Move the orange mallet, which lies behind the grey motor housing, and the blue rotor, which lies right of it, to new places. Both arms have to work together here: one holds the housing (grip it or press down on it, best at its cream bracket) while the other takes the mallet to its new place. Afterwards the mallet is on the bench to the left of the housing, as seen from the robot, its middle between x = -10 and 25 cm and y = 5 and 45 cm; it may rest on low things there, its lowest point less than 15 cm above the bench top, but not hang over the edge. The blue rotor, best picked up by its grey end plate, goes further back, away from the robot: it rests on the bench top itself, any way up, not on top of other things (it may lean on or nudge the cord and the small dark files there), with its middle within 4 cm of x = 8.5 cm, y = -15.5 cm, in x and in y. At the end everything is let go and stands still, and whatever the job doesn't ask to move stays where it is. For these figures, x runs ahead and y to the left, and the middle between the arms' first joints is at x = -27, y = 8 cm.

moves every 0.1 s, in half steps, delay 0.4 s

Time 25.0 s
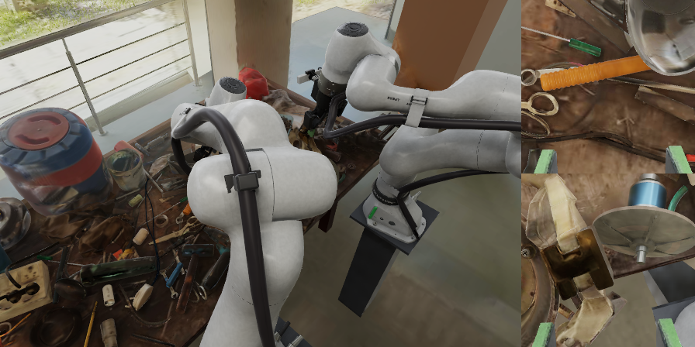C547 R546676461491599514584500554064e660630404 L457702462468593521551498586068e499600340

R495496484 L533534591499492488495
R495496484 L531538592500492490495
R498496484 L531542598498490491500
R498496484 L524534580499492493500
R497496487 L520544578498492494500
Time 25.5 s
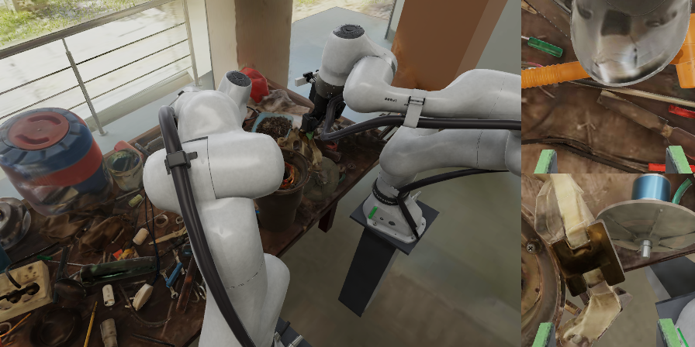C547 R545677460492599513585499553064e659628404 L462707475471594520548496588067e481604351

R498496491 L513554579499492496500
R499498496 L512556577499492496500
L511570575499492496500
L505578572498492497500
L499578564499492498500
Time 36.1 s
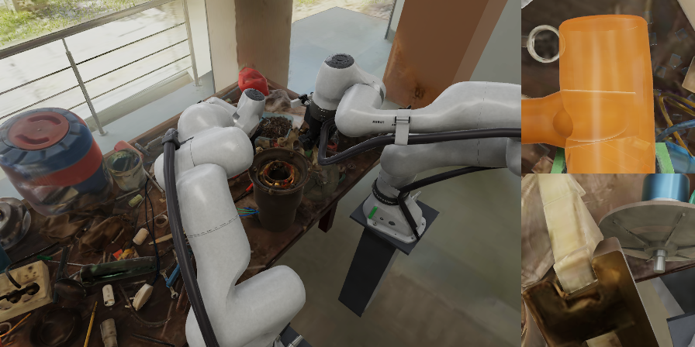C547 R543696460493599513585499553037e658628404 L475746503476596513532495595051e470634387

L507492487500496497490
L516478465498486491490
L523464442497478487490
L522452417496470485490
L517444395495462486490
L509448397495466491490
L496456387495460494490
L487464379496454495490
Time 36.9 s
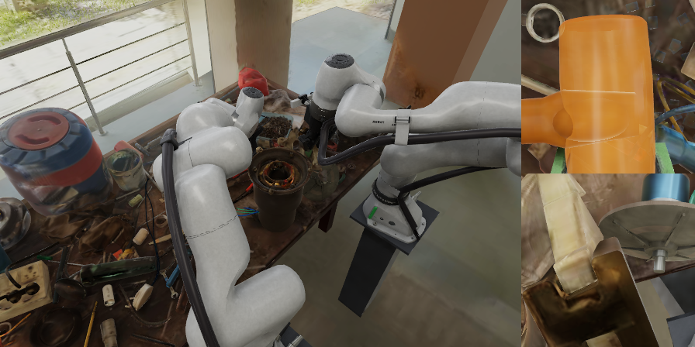C547 R543696460493599513585499553037e658628404 L479744501484598511525493597051e470632385

L484476398497464500490
L475482396500460500490
L468486391500454500490
L474490408500462500490
L467490402498458501490
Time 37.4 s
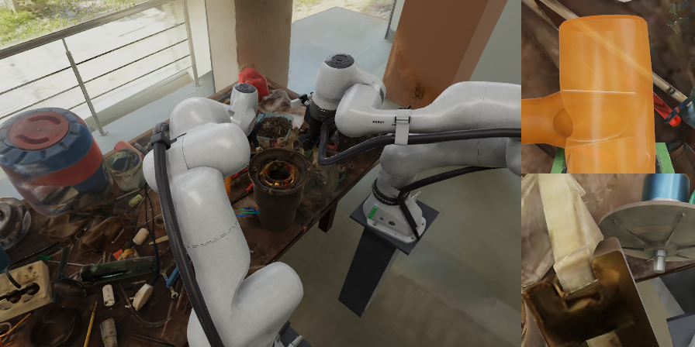C547 R543696460493599513585499553037e658628404 L480737487491599505503495600051e469623377

L463490400500454503490
L456494398498446504490
L447496397496442508490
L439502403495442514490
L437506412494442515490
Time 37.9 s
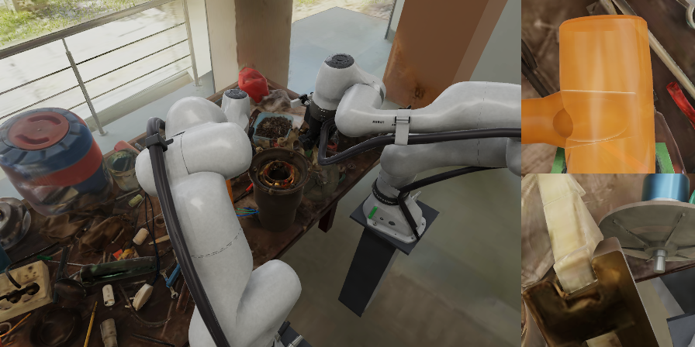C547 R543696460493599513585499553037e658628404 L476737475494600503481496598051e470615369

L437508419495442516490
L438510424494442518490
L444522432492446519490
L451532440489452521490
L462554454486464521490
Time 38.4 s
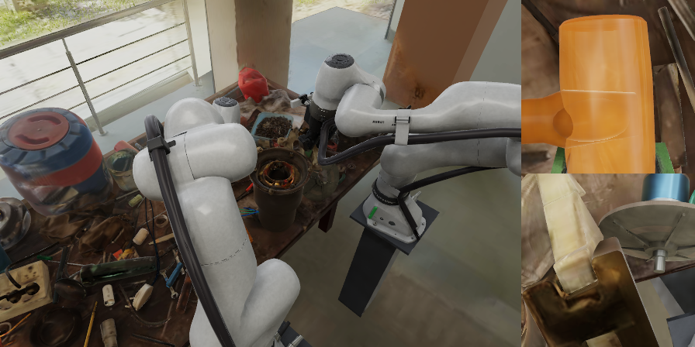C547 R543696460493599513585499553037e658628404 L466739463490599497450497587051e472611363

L474568470484474522490
L482562481486482518490
L489560493488486514490
L487550500490490513490
L486544501491492512490
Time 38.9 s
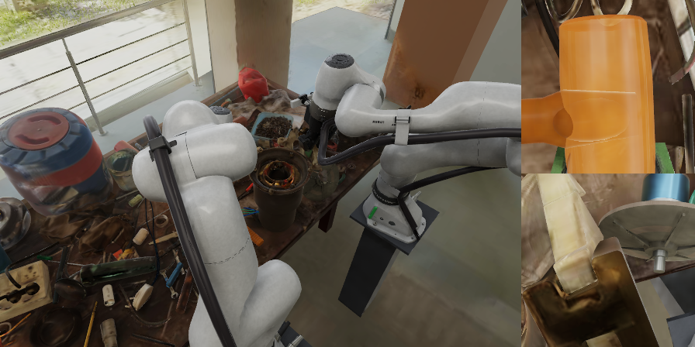C547 R543696460493599513585499553037e658628404 L458745456485598490430496571051e472612365

L484536499493494513490
L485524497493494513490e515516526
L486520495494496512490e520512522
L489516496494496512490
L494514495495496509490
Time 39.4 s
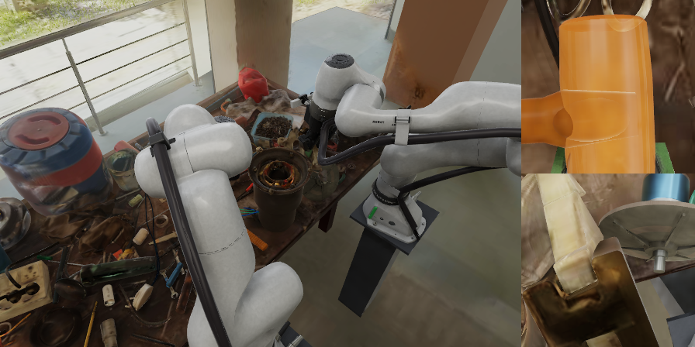C547 R543696460493599513585499553037e658628404 L458756456483598486427497569051e470618371

L495516496496494508490
L492516493496494508490
L491514495498494507490
L491514495498496507490
L491508495498496507490e520502510
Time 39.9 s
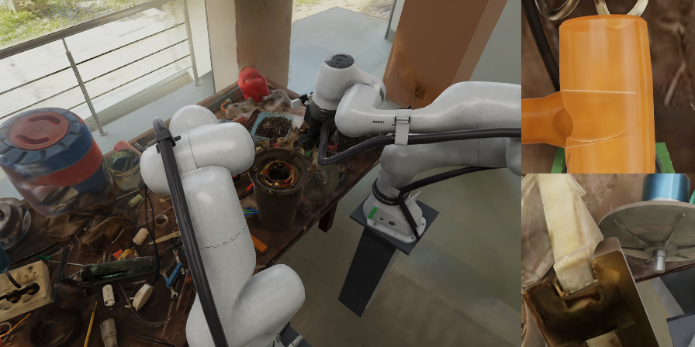C547 R543696460493599513584499553037e658628404 L458759457481597484428497569051e471620375

L491508492498496507490e520500510
L494506492498496507490
L497504490496496505490
L497504490498496504490
L497504487498496504490
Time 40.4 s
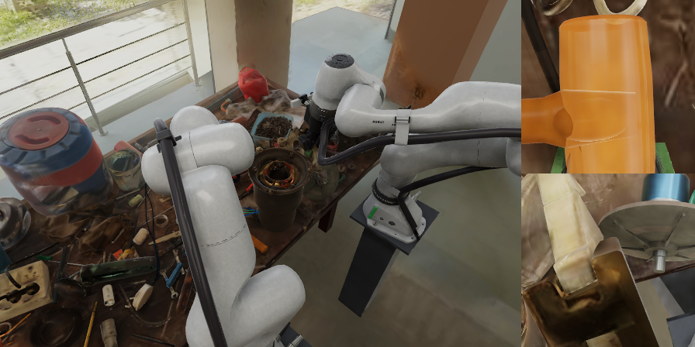C547 R543696460493599513584499553037e658628404 L457761458480597484427496568051e471621376

L497502487498496504490
L497502487
L499502488
L499502488
L500502487
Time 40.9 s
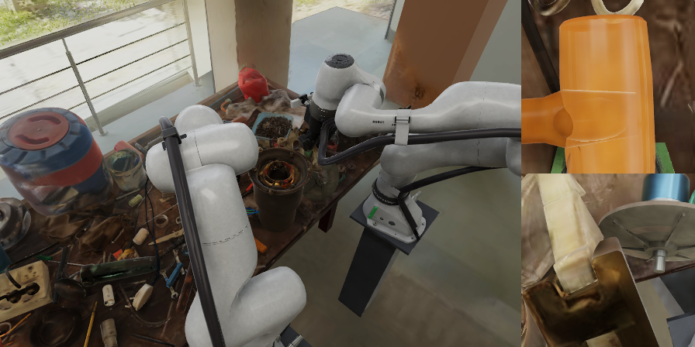C547 R543696460493599513584499553037e658628404 L457761458479596484427495568051e473621377

L500502487
L500502487
L500502487497500500514
L500502487497500500514
L499502488497500500514
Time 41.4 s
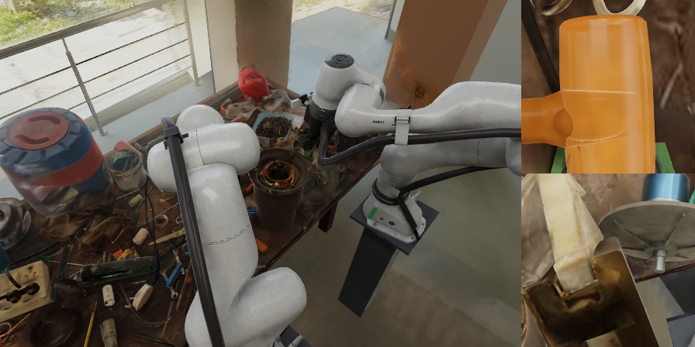C547 R543696460493599513584499553037e658628404 L457761458478596484426495567051e473621378

L501502492499500498507
L504498502
L502494509
L500492513
L501492512
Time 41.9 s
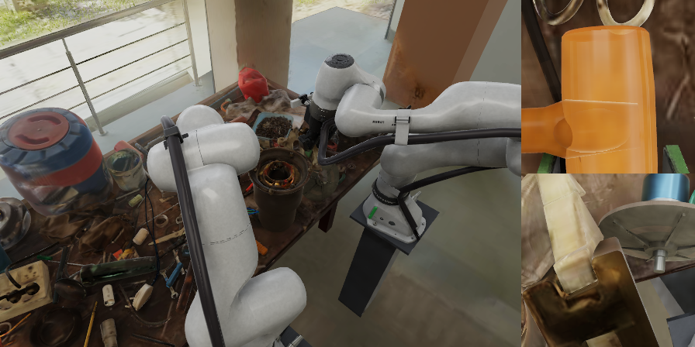C547 R543696460493599513584499553037e658628404 L457762455478596482426496567065e473621377

L501494512
L501496512
L502500509
R498502501497504500526 L502496506
R498502501497504500526 L501492504
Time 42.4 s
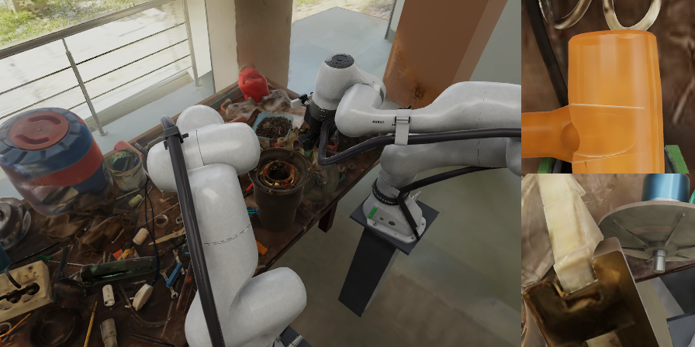C547 R543696460493599513584499553037e658628404 L457762455478596482426496567065e474621377

R500492500497506500526 L500474503
R502480503499506498518 L500458500
R507446499499510498509 L499434488
R509416493499512496500 L496416475
R519386488497520492500 L493400455e538440432
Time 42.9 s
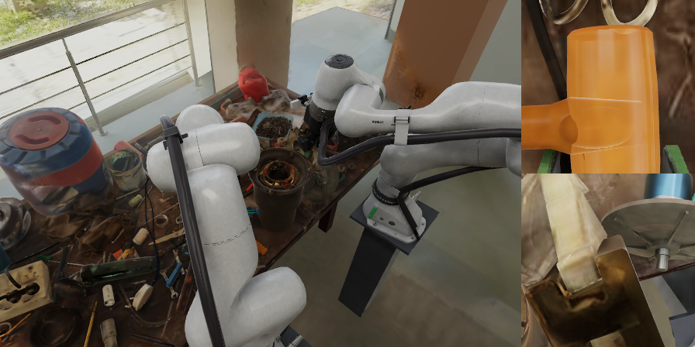C547 R543697459493599511585500553053e658628404 L457760456479596483426495567065e474620376

R527368492495526491500 L492390441e546432419
R539382508496532488500 L490392432495502504500
R546404520496534485500 L489396427495502504500
R547432524496532485500 L492416435495502504500
R555454535495538484500 L492426438
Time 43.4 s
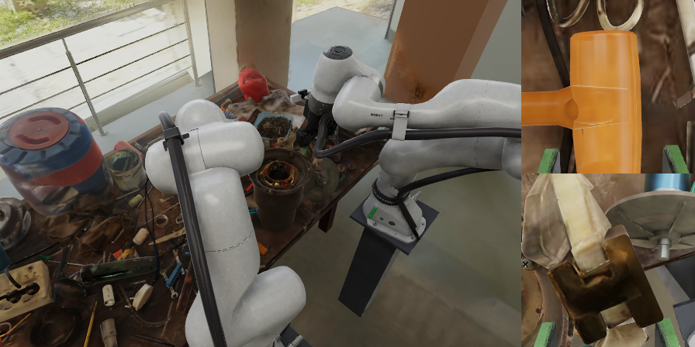C547 R542687458495599509588500547062e655628402 L457747455480597484425495566065e477614369

R564466546492544481500 L492432441
R571472556491550479495 L492446451
R574474559490554477495 L492458458
R564482559490554477494 L495476471
R554488559489554476500 L498490478
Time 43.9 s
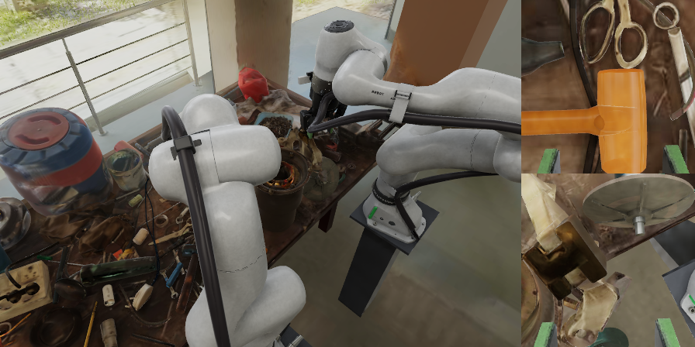C547 R548677462502600506595497530062e649626399 L455730447479596484425494566065e483605356

R535502559487554477500 L498498484
R523512558487554477500 L497502487
R511520557486554475500 L497500490
R504524560488554474500 L498500491
R495526562490554475494 L497498492
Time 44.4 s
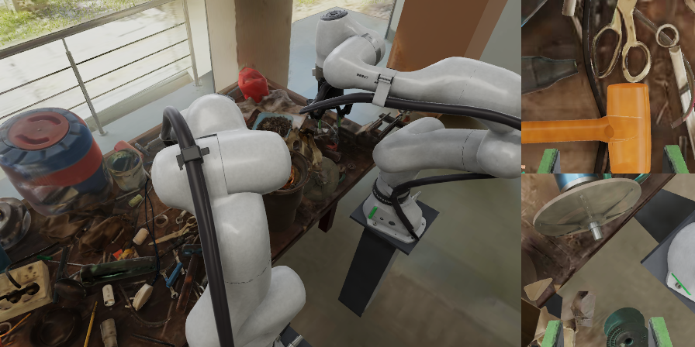C547 R556679473512599498599488500055e638621399 L455725443478596484425494566065e486602350

R490528566492554476494 L496498495
R489530567492552476494
R487530568490552477500
R486532564490552477500
R487532561490552477500
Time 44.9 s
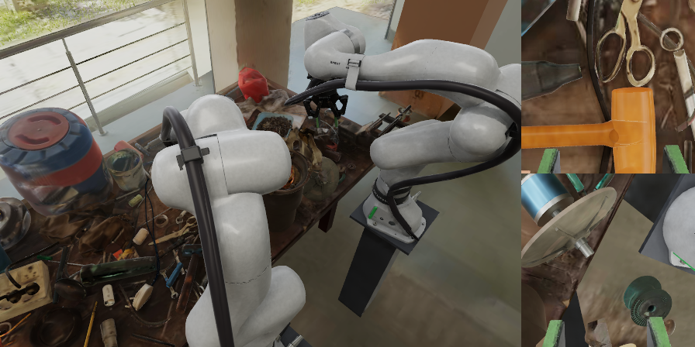C547 R556687483520596483592475470049e623611407 L455725442478596483426495567065e486602350

R490540546490552477500
R490546533492552476500
R492556516492552476494
R492560503490552477494
R496538501494538482500
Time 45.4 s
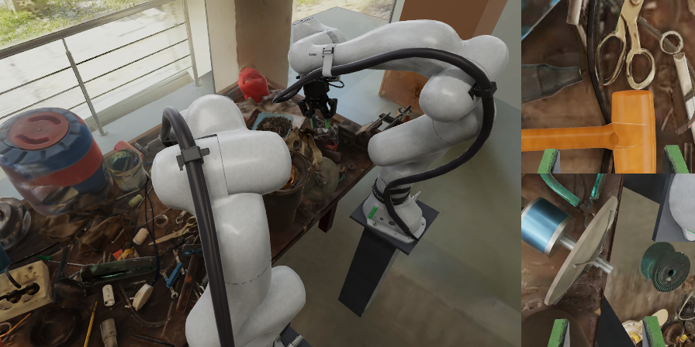C547 R553697492523592469575463446048e610603423 L454725441478596483426495567065e486602350

R496536498493536485500
R498534497495534486500
R499532496497534487500
R503524498497526490500
R506520498498522491500
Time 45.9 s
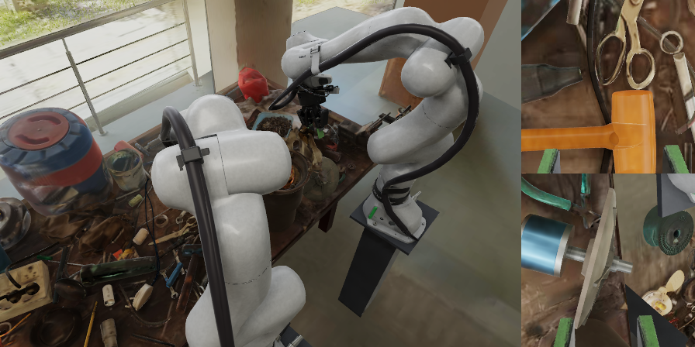C547 R551709493523587457554452431042e604599437 L454725441478596483426495567065e486602350

R504516499498520491500
R506514501501520492500
R506512501501518492500
R507512499501516492500
R508506501499514493500
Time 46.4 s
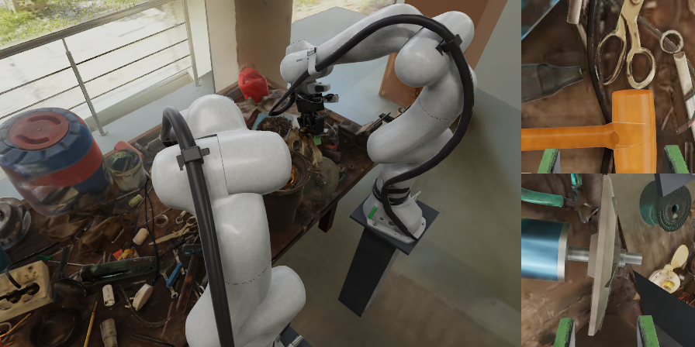C547 R550716491521585451542447426042e602598445 L454725442478596483426495567065e486602350

R508506501499514493500
R507506502499514493500
R507502502501512494500
R508498504502510496500
R508494504502508496500
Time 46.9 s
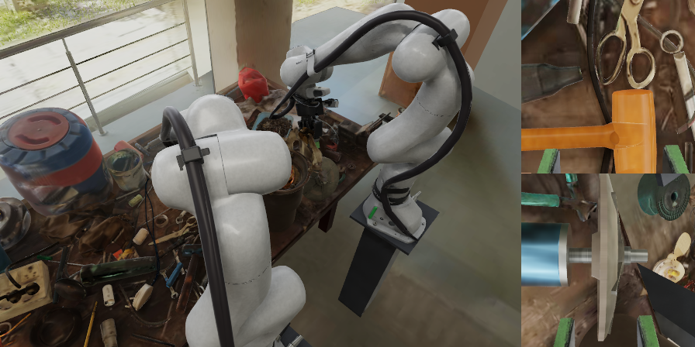C547 R550719491520583448535445424042e602598448 L454725441478596483426495567065e486602350

R509492505504506495500
R509492505504504495500
R509490505504504495500
R509490505
R509490505
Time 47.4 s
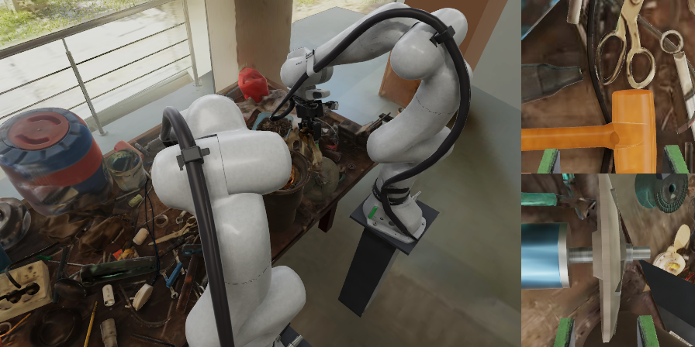C547 R549721490518583447532444424042e601598450 L454725441478596483426495567065e486602350

R508490504
R508492501
R507494499
R508494497
R508498497
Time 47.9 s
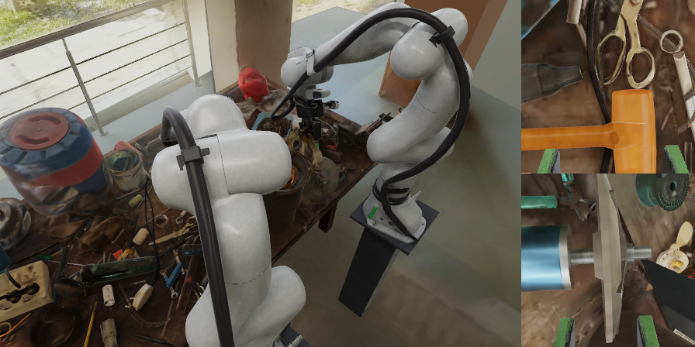C547 R550721491518583447529444422042e601598450 L454725442478596483426495567065e486602350

R506500498
hold
hold
hold
hold
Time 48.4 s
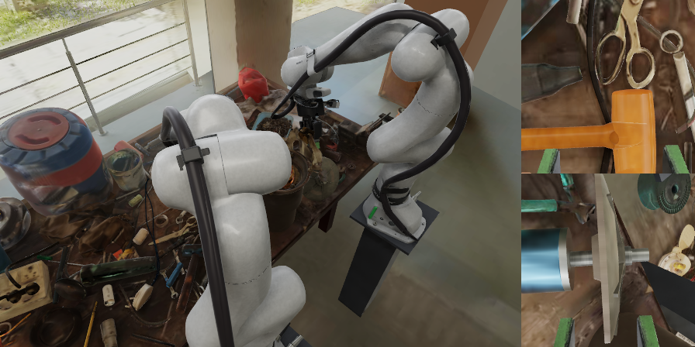C547 R550720491519583448529445422042e601598448 L454725442478596483426495567065e486602350

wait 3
R499508496
R503514490
R509536475
R512556463
R511570459
R506574455502498506500
R497556467501500507500
R490540475501500507500
